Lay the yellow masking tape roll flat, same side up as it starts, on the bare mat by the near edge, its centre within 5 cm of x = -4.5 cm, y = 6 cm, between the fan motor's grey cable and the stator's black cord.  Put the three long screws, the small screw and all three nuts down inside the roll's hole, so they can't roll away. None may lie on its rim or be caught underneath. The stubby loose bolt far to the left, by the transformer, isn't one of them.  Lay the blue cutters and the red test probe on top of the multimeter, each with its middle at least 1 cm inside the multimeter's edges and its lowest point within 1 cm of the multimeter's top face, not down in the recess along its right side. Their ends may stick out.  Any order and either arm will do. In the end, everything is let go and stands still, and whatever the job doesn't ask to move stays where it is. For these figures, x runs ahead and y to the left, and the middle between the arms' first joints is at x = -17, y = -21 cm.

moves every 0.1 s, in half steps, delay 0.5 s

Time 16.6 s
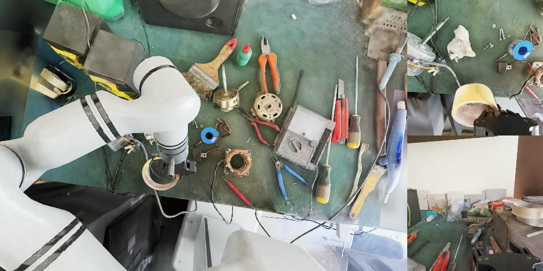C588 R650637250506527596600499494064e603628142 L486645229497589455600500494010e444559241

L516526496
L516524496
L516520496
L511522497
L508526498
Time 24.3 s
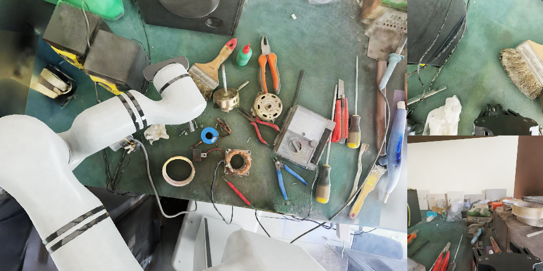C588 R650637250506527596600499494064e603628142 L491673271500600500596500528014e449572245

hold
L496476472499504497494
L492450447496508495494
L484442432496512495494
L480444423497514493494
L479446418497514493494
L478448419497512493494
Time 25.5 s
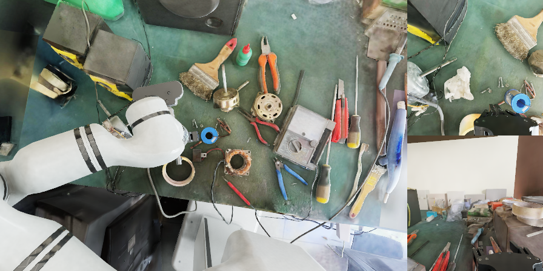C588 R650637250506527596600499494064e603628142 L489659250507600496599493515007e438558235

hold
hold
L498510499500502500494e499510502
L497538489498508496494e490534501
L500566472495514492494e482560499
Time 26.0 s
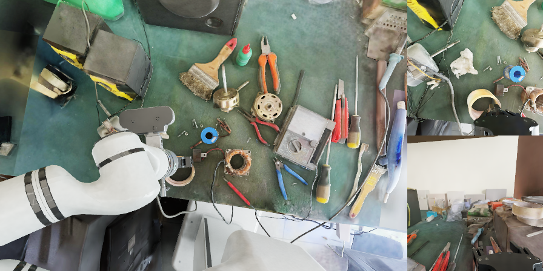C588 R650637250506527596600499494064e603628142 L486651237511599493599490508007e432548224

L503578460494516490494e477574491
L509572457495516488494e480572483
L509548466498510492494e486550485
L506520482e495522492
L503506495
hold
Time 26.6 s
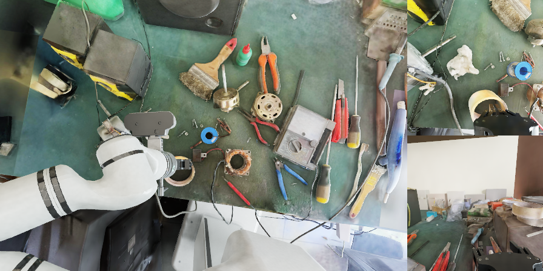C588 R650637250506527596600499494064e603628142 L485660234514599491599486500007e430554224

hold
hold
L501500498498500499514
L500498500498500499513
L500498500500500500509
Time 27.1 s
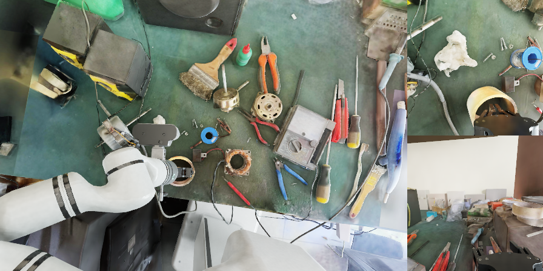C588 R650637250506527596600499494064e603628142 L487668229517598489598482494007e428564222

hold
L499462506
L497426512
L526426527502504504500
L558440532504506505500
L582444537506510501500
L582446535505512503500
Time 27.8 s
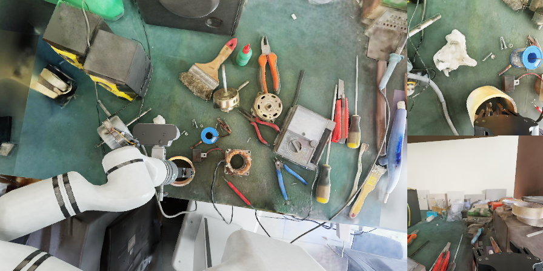C588 R650637250506527596600499494064e603628142 L487666229518598488598481494018e428563223

L585446534505512503500
L586446532505512503500
L550468518503508502500
L517490503
hold
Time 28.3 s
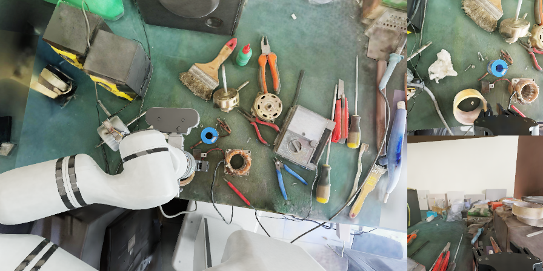C588 R650637250506527596600499494064e603628142 L498650236515598490598484491018e436556232

hold
hold
L511504502498502499500e508504507
L538516511498506499500e532514524
L569530520499512497500e564524541
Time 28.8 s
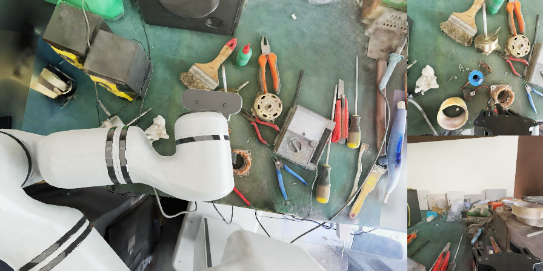C588 R650637250506527596600499494064e603628142 L511642241513599492598486485018e449556244

L590546525501518498500e593530546
L594558526504522505500e618530544
L589564523510528511500e633524535
L576562522513528513500e628518520
L556550519513524513500e605512507
L535530512511518509500e567506500
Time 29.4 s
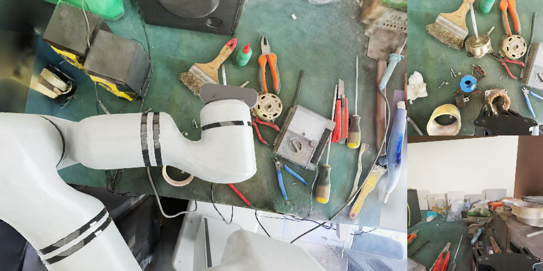C588 R650637250506527596600499494064e603628142 L520647245512599491597486481018e458558249

L515512502505508503500e529502499
L504502500
hold
hold
hold
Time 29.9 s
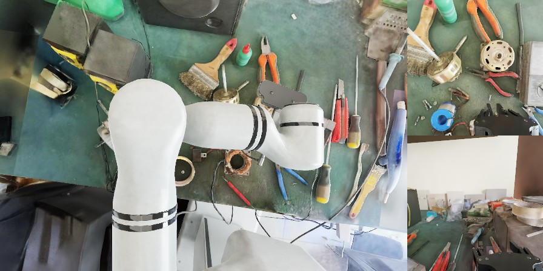C588 R650637250506527596600499494064e603628142 L537661251501600498592499461018e485563255

hold
L498512503
L497524505
L493520503
L497520501
L499526502
L498520499
L498520499
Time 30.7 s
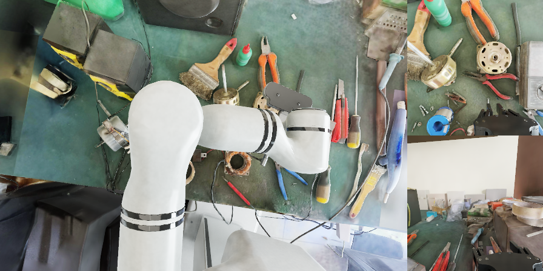C588 R650637250506527596600499494064e603628142 L538664252500600500591500459018e488564255

L500526500
L499522497
L499512497
L498508499
L497508501500500500491
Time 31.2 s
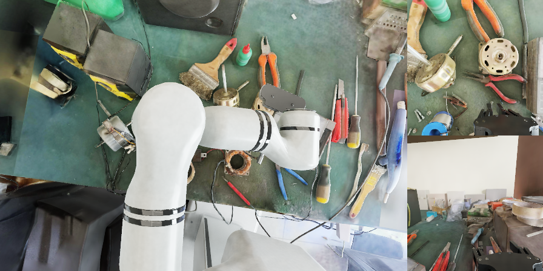C588 R650637250506527596600499494064e603628142 L538669252500600500591500459018e489568255

L500510500500500500491
L500508500500500500485
L501506498500502500490
hold
hold
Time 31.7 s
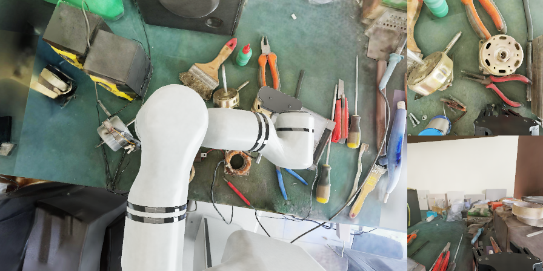C588 R650637250506527596600499494064e603628142 L538673252500600500591500459016e489570255

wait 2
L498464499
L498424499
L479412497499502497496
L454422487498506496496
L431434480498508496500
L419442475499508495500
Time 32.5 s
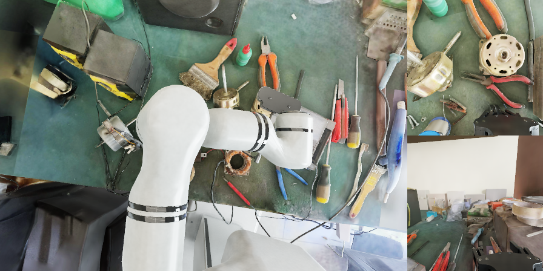C588 R650637250506527596600499494064e603628142 L537672252500600500591500459005e488569255

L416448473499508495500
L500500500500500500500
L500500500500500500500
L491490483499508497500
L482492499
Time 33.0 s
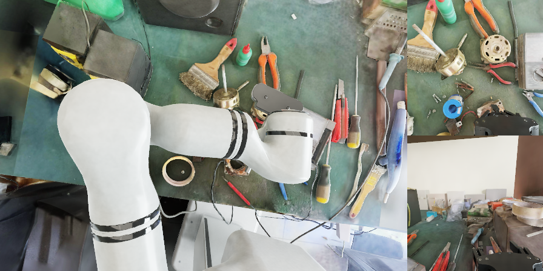C588 R650637250506527596600499494064e603628142 L528653247503600497588496453000e477557254

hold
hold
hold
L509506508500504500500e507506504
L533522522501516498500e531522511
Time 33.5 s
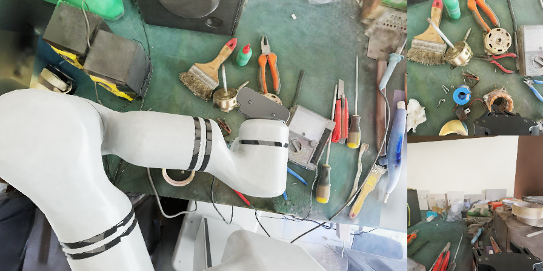C588 R650637250506527596600499494064e603628142 L522649244504600497587495450000e468554252

L557544536503530499500e559542519
L569560541503538502500e579554519
L565568536503542507500e586556512
L550562525503536507500e577550504
L531542511501524505500e549532499
L512520503501510503500e523514500
L503506499
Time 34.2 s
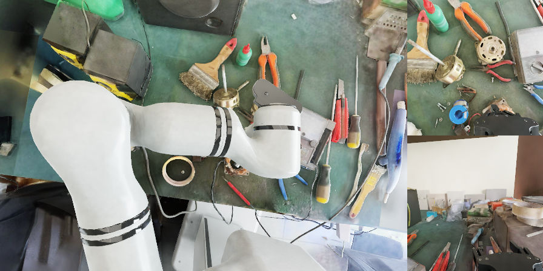C588 R650637250506527596600499494064e603628142 L530655251504600498578495438000e475558254

hold
hold
hold
L501508498500494500514
L501514498500488500514
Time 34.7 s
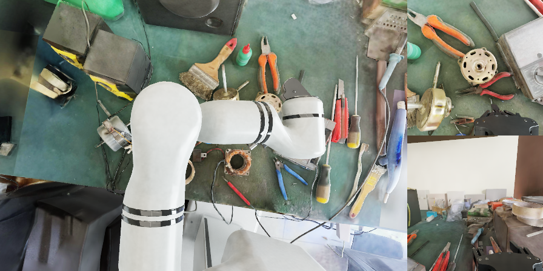C588 R650637250506527596600499494064e603628142 L538666256500600500563500422000e488567255

L501522498499492502511
L500528500
L499530497
L498520499
L498512499
L500508500
L498508499
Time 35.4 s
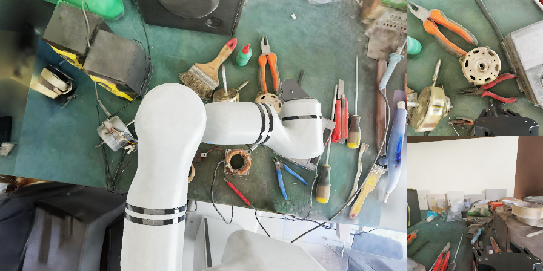C588 R650637250506527596600499494064e603628142 L539669256500600500567500426012e489569255

L500506500
L498506499500500500487
L498508499500500500487
L498504499500500500495
hold
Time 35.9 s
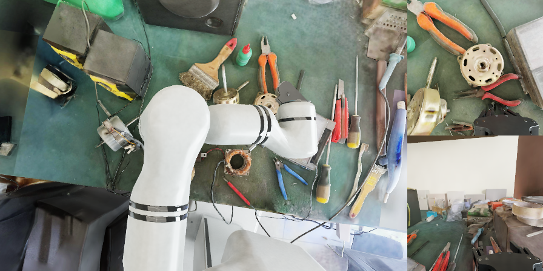C588 R650637250506527596600499494064e603628142 L539673256500600500567500426012e490571255

hold
hold
L497464498
L495424497
L468418491499502497497
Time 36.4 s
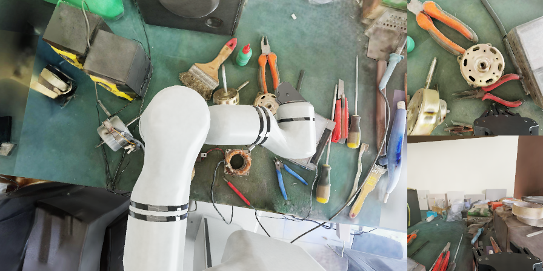C588 R650637250506527596600499494064e603628142 L539674256500600500567500425004e489571255

L437432477498502496497
L417442472495500497497
L419444473496500495497
L418446470495500497497
L418446470495502497497
L416446469498500496497
L417448467498498496497
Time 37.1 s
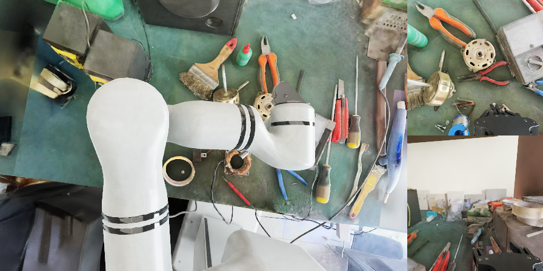C588 R650637250506527596600499494064e603628142 L530658251502600497565497424004e479561254

L417448467495500497497
L416446469495500497497
L449468484
L480492498499494502497
hold
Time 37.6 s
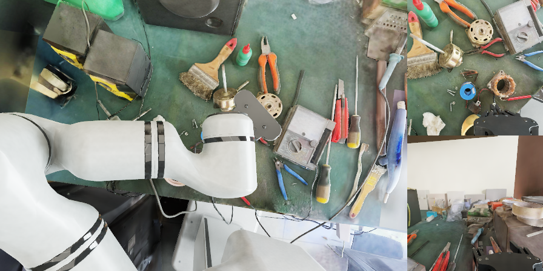C588 R650637250506527596600499494064e603628142 L510644241506600493562491422004e455549246

hold
hold
hold
L497508501e497504501
L486534503e491520504
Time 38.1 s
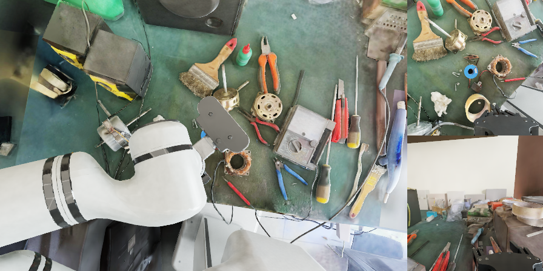C588 R650637250506527596600499494064e603628142 L498636236508599490561487422004e442540232

L474564501497502498497e481542505
L464586490492502498497e472562504
L462598478492502498497e467572497
L465600465493504496497e465576488
L470590457492504493497e466570480
L479570457492502493497e472556476
L490542471e482536483
L498516487e492516493
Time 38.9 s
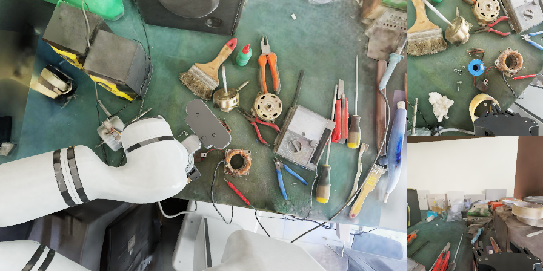C588 R650637250506527596600499494064e603628142 L492650236508599488560485421004e438548232

L502504497
hold
hold
hold
L502498501501500498516
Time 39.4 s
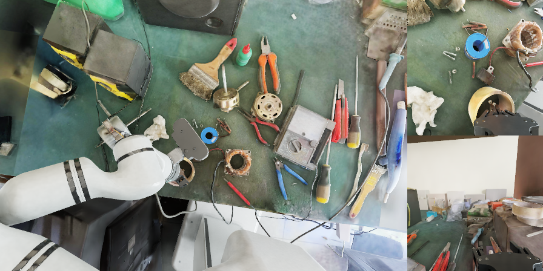C588 R650637250506527596600499494064e603628142 L486667228512598483557479421003e432562228

L502496501500500500516
L499498502500500500512
hold
L496472507
L493444512
L488440535508502507500
L490448552513506510500
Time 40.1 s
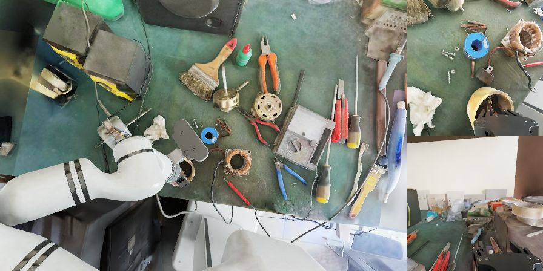C588 R650637250506527596600499494064e603628142 L486667228512598483557479420016e431562228

L497470536509504505500
L497490512
hold
hold
hold
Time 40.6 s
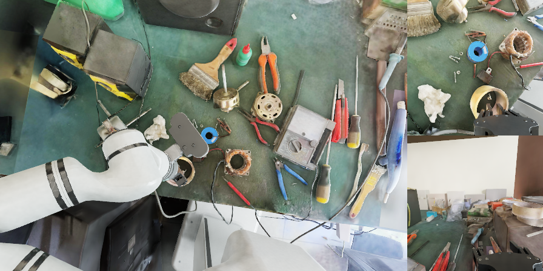C588 R650637250506527596600499494064e603628142 L485657232510598485556482419018e432555227

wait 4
L501512529505502503500e507516516
L504538591515502509500e521550543
L509558626521502512500e538574562
L513550599515504509500e538562550
L511524537507502504500e521530524
L507506504
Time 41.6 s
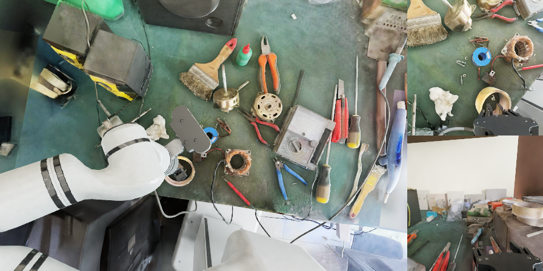C588 R650637250506527596600499494064e603628142 L485655236508599488556486418018e434553229

hold
hold
hold
hold
hold
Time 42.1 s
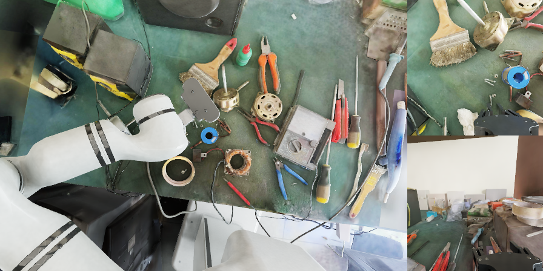C588 R650637250506527596600499494064e603628142 L485664257500600500556500417018e439564238

hold
L499512497
L499524497
L501530498
L501530498
L501530498
L501520498
L501510498
L500508500
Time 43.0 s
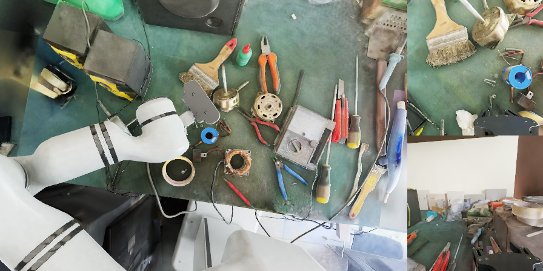C588 R650637250506527596600499494064e603628142 L485667257500600500556500417018e440566238

L500510500500500500491
L500508500498500499491
L501506498498500499485
L500506496500500500490
L501504498
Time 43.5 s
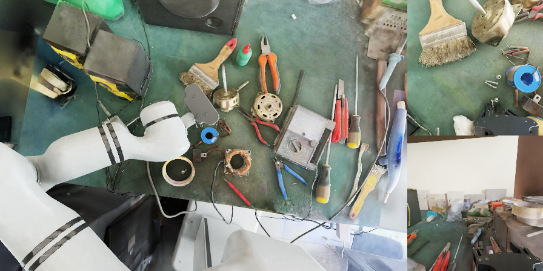C588 R650637250506527596600499494064e603628142 L485672256500600500556500417018e440570238

hold
hold
hold
L500466488497502498498
L500430477497504498498
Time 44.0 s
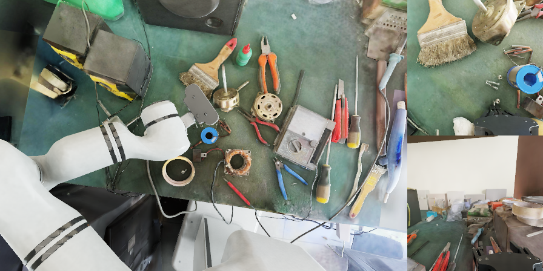C588 R650637250506527596600499494064e603628142 L485674257500600500555500417003e440570238

L497426454495510497498
L493440426489514496498
L489446412487516495498
L492446416488516493498
L493468454492508498498
L494490490
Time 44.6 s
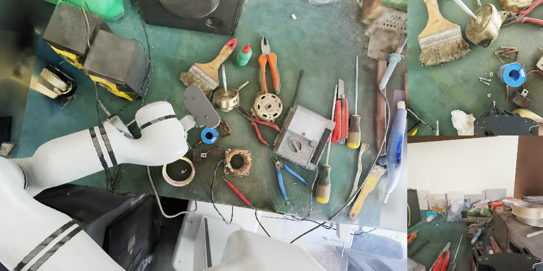C588 R650637250506527596600499494064e603628142 L486665252502600498553497415003e439565237

L499498502
hold
hold
L499528486497504498498e496520502
L501580456487516495498e497564510
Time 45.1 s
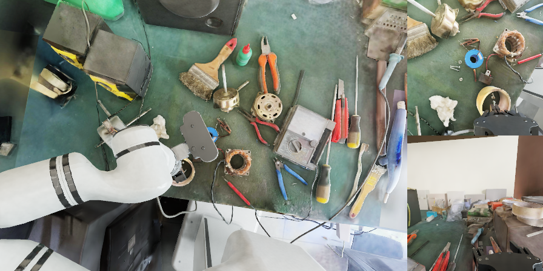C588 R650637250506527596600499494064e603628142 L485654235505599488542487410003e434554230

L507590441484520493498e497578512
L510546464491508495498e500544504
L507510492
hold
hold
hold
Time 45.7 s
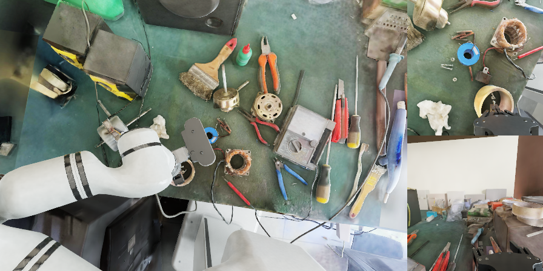C588 R650637250506527596600499494064e603628142 L484664230505598483535482408003e434559231

L503500499500500500517
L503498499500500500517
L500498500500502500512
hold
L498468508
L497436517
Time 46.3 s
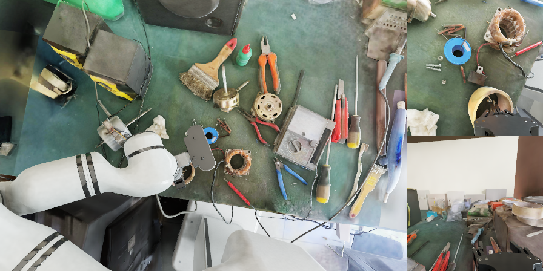C588 R650637250506527596600499494064e603628142 L485667227506598480533479408004e434564231

L501434545508506502522
L506446564514512504522
L507470544511510502514
L500490512
hold
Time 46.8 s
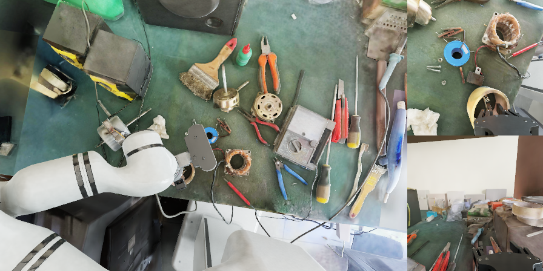C588 R650637250506527596600499494064e603628142 L486663228507598480532479408017e434562231

hold
hold
L505506519502502501500e506508510
L518526564510510499500e519530530
L533546608517518499500e537552548
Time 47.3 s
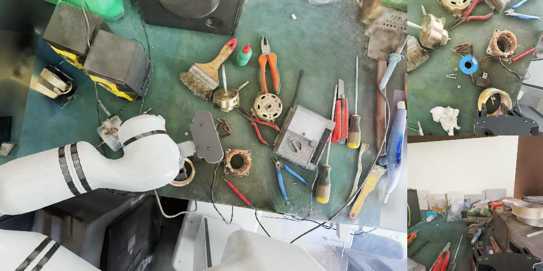C588 R650637250506527596600499494064e603628142 L487654236505599486527485405039e437556233

L539558623518522501500e552562557
L535556605516524505500e556556550
L525538564510518506500e543538533
L514516523503508502500e521516515
L505504503
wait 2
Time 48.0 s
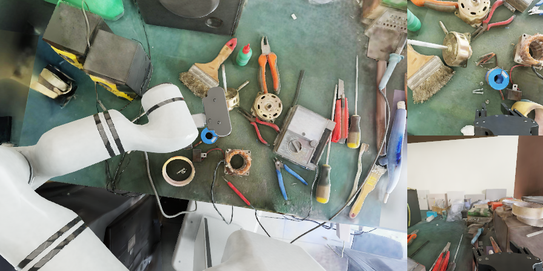C588 R650637250506527596600499494064e603628142 L491663259502600497514497401039e443564241

hold
L500512500
L500524500500504500500
L498530499
L498520499
L499512497
L501510498
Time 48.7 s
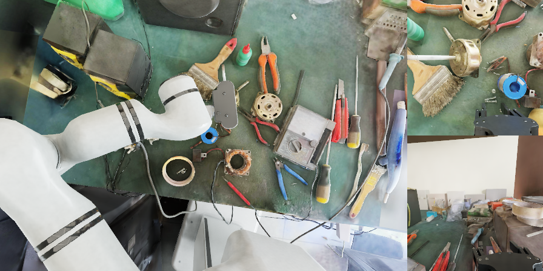C588 R650637250506527596600499494064e603628142 L494667264500600500509500400039e448568244

L500510500500502500487
L500508500500502500487
L498504499500500500465
L498502499500500500471
L498502499500500500473
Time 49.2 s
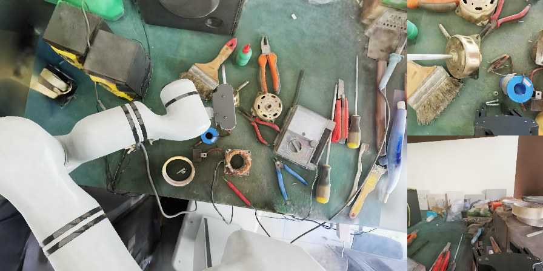C588 R650637250506527596600499494064e603628142 L494672264500600500507500400039e448571245

L498502499500500500473
L498502499500500500473
hold
L493478477497504501490
L487454455495506501490
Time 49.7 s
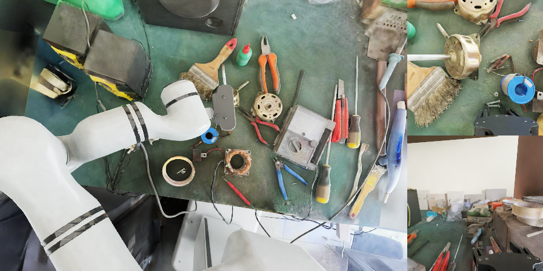C588 R650637250506527596600499494064e603628142 L494673264500600500506500400027e448571244

L480444439493508500490
L475448429492512502490
L472452425492512502490
L474450426492512502490
L472450425492510502490
L474450426493510500490
L482472459495506501490
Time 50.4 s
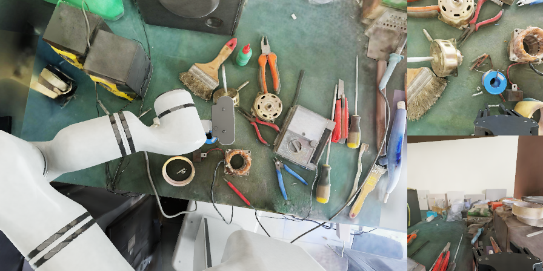C588 R650637250506527596600499494064e603628142 L492664253500600495500495400027e444565242

L491492492
hold
hold
hold
hold
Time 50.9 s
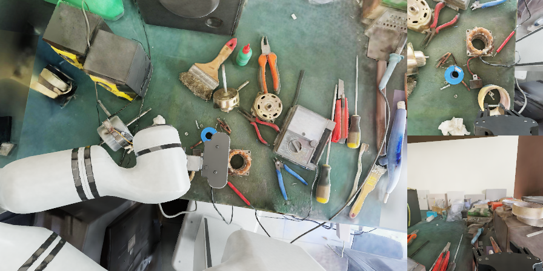C588 R650637250506527596600499494064e603628142 L486652234499599488489488401027e439554235

L499526495496506500490e504520509
L495574476487520502490e514558527
L494584466485522502490e518568532
L503544479491512499490e511538516
L506510494
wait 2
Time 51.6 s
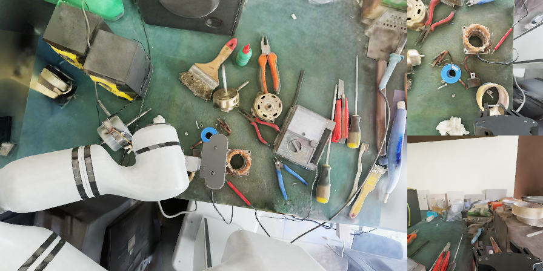C588 R650637250506527596600499494064e603628142 L485656233497599485485485402027e439555235

hold
L501500498500500500514
L501498498500500500510
L500500500500500500508
hold
L502470508
L504440516
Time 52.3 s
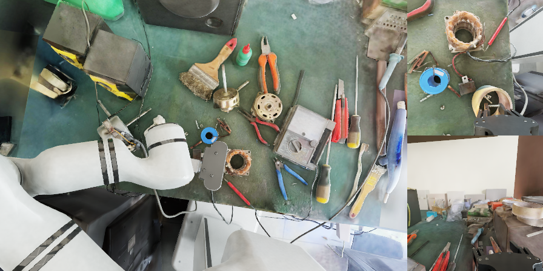C588 R650637250506527596600499494064e603628142 L484663230495598480478479405027e441562239

L505440538508508498483
L507452551515516498483
L504474533510510499489
L501492510
hold
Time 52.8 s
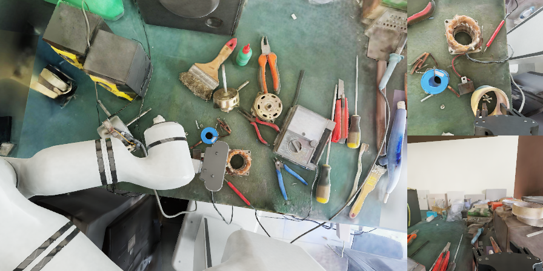C588 R650637250506527596600499494064e603628142 L485659230495598479477479405036e441560238

hold
hold
L508518526505502496500e503512507
L523562583515510490500e511540521
L524596619524516491500e522562529
